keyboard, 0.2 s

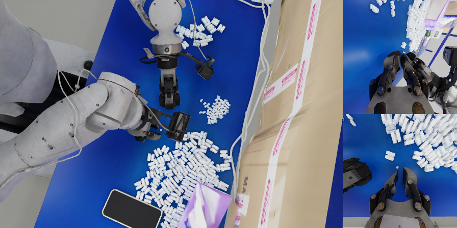R -48 776 112, 32 94 -11, -32 0 -95, 11. L -4 758 180, 6 59 -81, 5 -81 -59, 0. Camera 790, 0 98 20, 100 0 0

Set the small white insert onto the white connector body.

R> d4 r1 s2
